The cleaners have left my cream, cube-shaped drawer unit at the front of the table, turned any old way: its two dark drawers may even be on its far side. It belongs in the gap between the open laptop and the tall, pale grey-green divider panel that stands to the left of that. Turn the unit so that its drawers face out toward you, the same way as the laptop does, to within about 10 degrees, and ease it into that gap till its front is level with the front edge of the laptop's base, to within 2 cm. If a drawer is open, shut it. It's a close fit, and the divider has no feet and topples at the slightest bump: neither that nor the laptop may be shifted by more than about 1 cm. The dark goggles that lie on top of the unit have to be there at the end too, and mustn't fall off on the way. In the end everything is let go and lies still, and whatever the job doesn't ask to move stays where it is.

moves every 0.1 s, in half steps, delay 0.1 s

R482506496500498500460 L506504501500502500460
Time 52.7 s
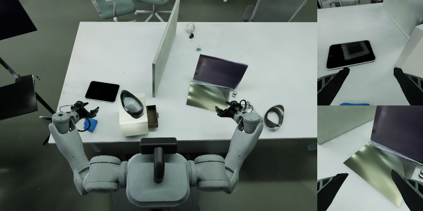C561 R604761404469557576592498538082e586750289 L405762402533558574592498461083e421750289

R466510494500494500460 L511508500500504500460
R444518488502490501460 L519516502501508498460
R433522488502488501460 L523520502501510498460
R439520489499490502463e492504474 L522516501501508498463e486494487
R441518489499490502479e494502473 L521514503501508498480e484492486
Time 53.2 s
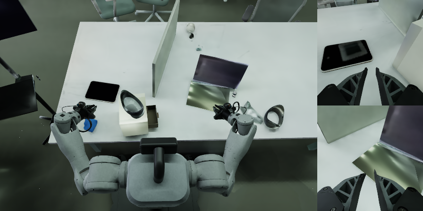C561 R591764402463556574589499545002e582752286 L409764403538557573589498455001e421750288

R437522485500488500500 L519522497500510500500
R428524486502488501500 L522520501501510498500
R456514491502494501500 L515512500499506497500
R457514490499492502500 L517512501501506498500
R442518488500490500500 L521514503503508499500e489494495
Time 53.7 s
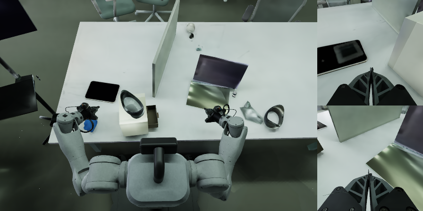C561 R578769400457555571585499552000e578753281 L412768403542557571586499449000e419749287

R428524486502488501500 L525518502501510498500e487492494
R428522486501488503500 L521522498498510499500
R429522486499488502500 L522520501501510498500
R429522486502488501500 L523516502501510498500
R428522486502488501500 L525516502501510498500
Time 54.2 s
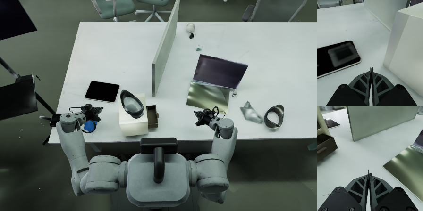C561 R560774396449554567579499561000e573755278 L418773403549556567581499442000e418748287

R428522484499488502500 L524516504502510496500
R428520486501488503500 L524516504502510496500
R458514492502492501500 L516508503501506498500e487494499
R457514490500492500500 L517508501501506498500e486492496
R444520488500490500500 L516518498500508500500
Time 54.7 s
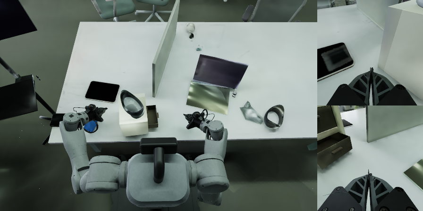C561 R546779394443553563574499567000e568756275 L423776404554554565577499436000e417748289

R426522485501488503500 L522522501501510498500
R457514490499494502500 L514510502501506498500
R457516490499492502500 L516508503501506498500
R448518490502490501500 L521512503501508498500
R440520487499490502500 L522514501501508498500
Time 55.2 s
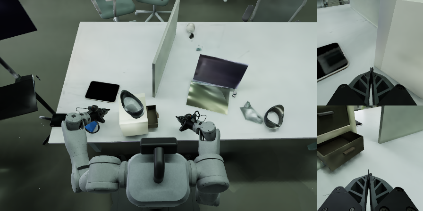C561 R532783391437552558568500573000e565756274 L427780404559553561572499431000e417747290

R457514490499494502500 L514508502e490494502
R466512492500494500500 L513508501501504498500e488494501
R470512493 L509510500500506500500
R472510494500496500500 L509508500
R475508493 L508502501
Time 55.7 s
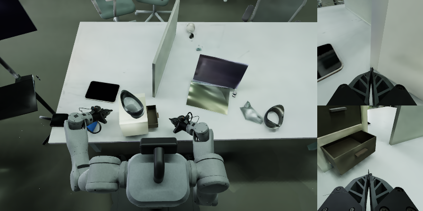C561 R523785389434552555564500577000e563756274 L430782404562552559570499428000e416746291

R483508495499496502500 L508504501500502500500
R485506495 L508504501
R490502498 L504502502
R489502500 L504502502500502500500
R489502500502498501500 L504504500e491494500
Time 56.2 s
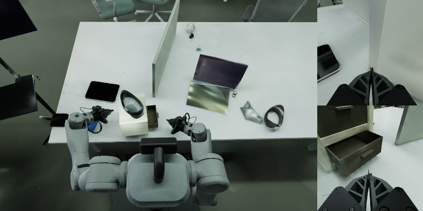C561 R520787388433551554563501578000e561757273 L431783405562552558569499427000e416746291

R486504498 L504504500500504500500e489494500
R488504497 L503504499
R492502499
hold
hold
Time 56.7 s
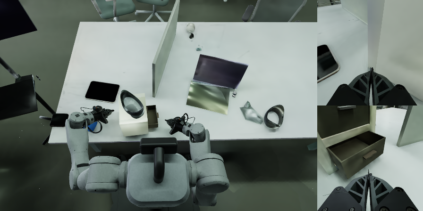C561 R518787388432551554562500578000e560757273 L432783405563552557568499426000e415746293

hold
R483508495500496500500 L517510501503506499500
R466514492500492500500 L531522503503512499500
R455516489500490500500 L542530503501514498500
R452516490502492501500 L543530506501514498500
R458510492 L531522505501510498500
R464506493499496502500 L515512505
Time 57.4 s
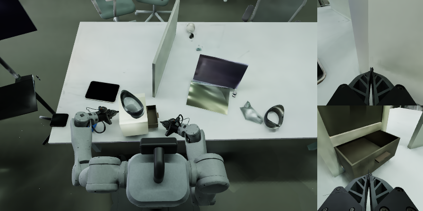C561 R508791386429550550557500582000e559757274 L441789405570549551559500419000e416746296

R466504492 L507506503
R467502494 L506504501e492494499
R465498495 L504502500e490494498
R463498495 L503502499
R463498495 L503502499
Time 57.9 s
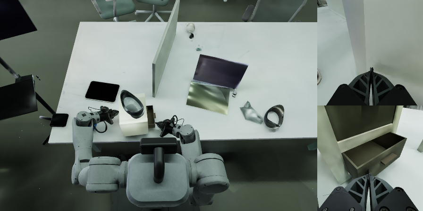C561 R500791385429550549557500582000e555757273 L442790406570550551559500419000e416746297

R464498493 L504500500
R466498494 L504500500
R466498494 L504502500
R467500494 L504502500
R470500493 L506502501
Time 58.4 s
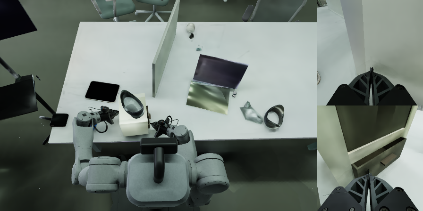C561 R491791384429550549556500583000e552757273 L443790406570550551559500419000e416746297

R482500492 L511502505499504502500
R491500490 L515502506499506502500
R503500488 L524500515499510502500
R507500484 L533500519498514504500
R508500482 L541498520498516504500
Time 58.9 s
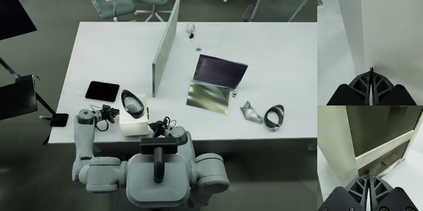C561 R490791382429550549557500582000e551757271 L447790408572552546554500416000e417745302

R509500480 L543498521499516502500
R509498480 L544498519499516502500
R507500479 L545498518499516502500e501482542
R504498480 L546498516499518502500e501480542
R504498480 L543498512498518504500
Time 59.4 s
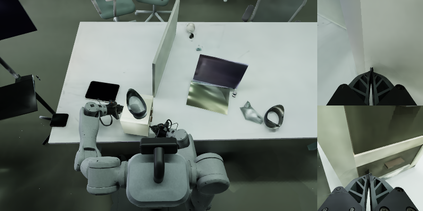C561 R492791377429550549557500582000e552755266 L456790413577554535542500409000e419742313

R500498480 L544496515498516504500
R498498479 L546498514501518503500
R494498480 L547498512501520503500
R491498481 L543498510498518504500
R491498485 L532496507499512502500
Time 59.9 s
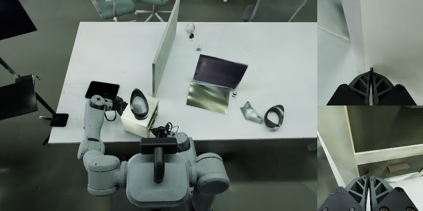C561 R492791372429550549557500582000e552754262 L466790416579556523528500404000e422737323

R490498489 L526498505499510502500e502482525
R489498491 L523500502499510502500e501478527
R489496491 L522500501498512504500
R490496493 L519500502499510502500
R492496494 L519500502499508502500
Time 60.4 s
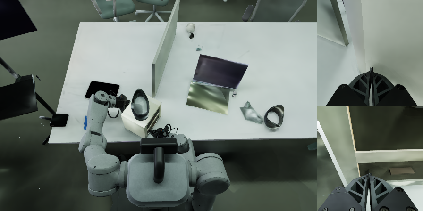C561 R491792370429551549557500582000e552753260 L470790417580558517520500402000e424733330

R491496496 L517500501499506502500
R491496496 L517500501499508502500
R489496495 L518502499499508502500
R491496496 L516502498500506500500
R495496498 L512502497e497490507
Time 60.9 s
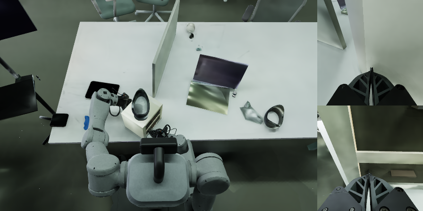C561 R489792369429550549556500583000e552753259 L473790418580558513516501401000e426731333

R496496498 L506502496e494492504
R497496501 L500504496
L502504496
L503502497
hold
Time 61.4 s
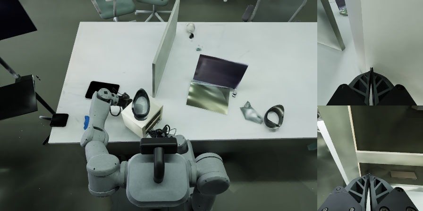C561 R489791369428550548556500583000e552753259 L474790418580558512515500401000e425730333

hold
hold
R519498502500498500500 L481502494500498500500
R538498504500496500500 L460502487500494500500
R561504516502494496500 L439502480501488498500
R568506524501492498500 L431500474502486496500
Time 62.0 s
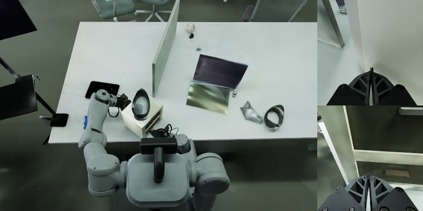C561 R494790370426549546553501585000e555754262 L468790415580558515518501402000e421732329

R565506526499492497500 L435502474501486498500
R560508533500494496500 L438502466501486498500
R558506541499492497500 L442498459502484496500e442502428
R560506546499492497500 L437502450499484497500e440496423
R555504555501492498500 L443508440498484499500
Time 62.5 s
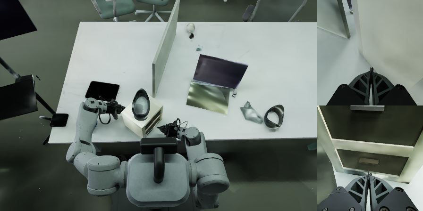C561 R508790379423549540546500589000e564756273 L454789406580555525529501404000e409734313

R547504558499490497500 L453504438501482498500
R542504558499492497500 L460506437501484498500
R529502539 L471506457498490499500
R519504530499496497500 L484504462498492499500
R515506531498494499500 L492498468501488498500
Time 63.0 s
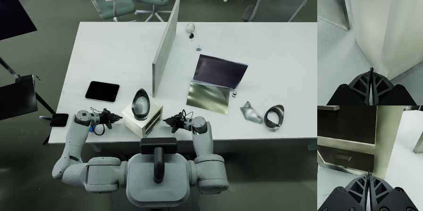C561 R515790390420550534539500592000e569756288 L446790394577553534540501408000e401733295

R514504532500496500500 L492502464501490498500
R511506525499496497500e525490533 L494502469501492498500
R511504520e526490529 L492500479500492500500
R511506516499498497500 L494498484
R506506511 L496498489500496500500
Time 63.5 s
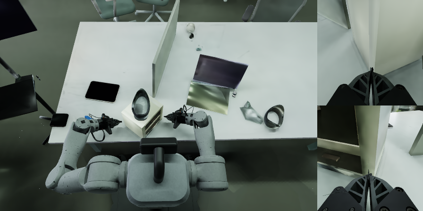C561 R516789396419550531536500593000e572755296 L446790386575553539546500411000e398731286

R507506510498498499500 L499496493501494498500
R507506510 L501496492501494498500
R506504511498498499500 L500498491
R504504511e519490517 L500498491500496500500
R506504507e521490512 L499496497
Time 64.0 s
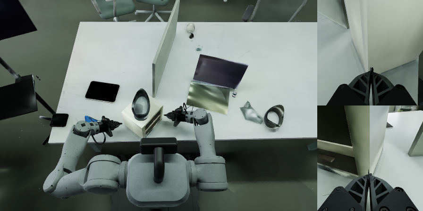C561 R516789399418549530534500594000e573754300 L447790384575552542549500413000e397730282

R508510501 L497496501
R506508501 L496496505
R506506501 L495496507
R506504501 L495496507
R506504501 L495496507
R504504500 L496496505
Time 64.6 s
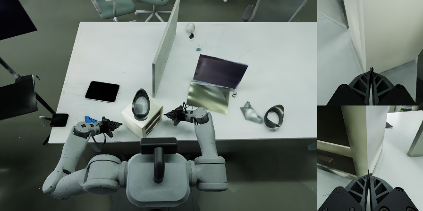C561 R516790399418550529534500594000e575753301 L447790383574552542549500413000e397729281

R504504500 L497498503
R503502499
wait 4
R491500516500492500500 L515500491501494498500
R482500531500486500500 L529500484501490498500
R466496537502488501500 L542504468500490496500
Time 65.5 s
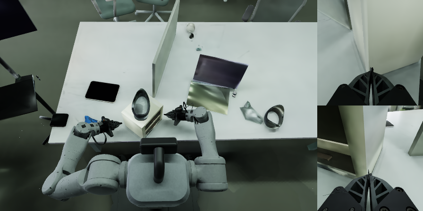C561 R516790402417550526530501595000e575752305 L449789383572551546553501415000e397729279

R455496533502490501500 L545504467500488496500
R460498511500492500500 L537506481499492497500
R469496495e504496506 L529504498
R492500492e513498495 L517502516
R509502495500502500500 L513498525
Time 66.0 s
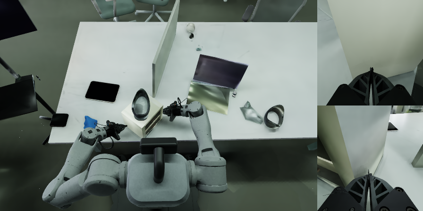C561 R508790405416550522525500597000e573750312 L456790381571550550558499419000e399731275

R523500497500506500500 L513498541502504501500
R529500498500508500500 L518498549
R534500497500508500500 L523494556502504501500
R535500496500508500500 L526494555502506501500
R534500493499508502500 L530494557503506499500
